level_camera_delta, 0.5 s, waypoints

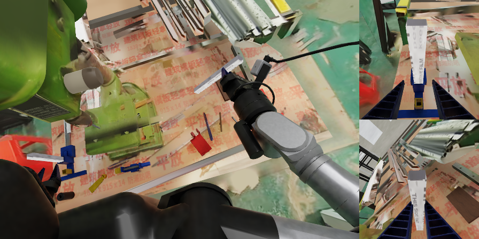R 94 577 341, -23 35 91, 78 62 -4, 22. L -592 707 33, -23 43 88, 97 -1 26, 53. Camera 843, -11 95 29, 99 11 0

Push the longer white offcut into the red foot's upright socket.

R611511488506473437478 L502494491501500500501
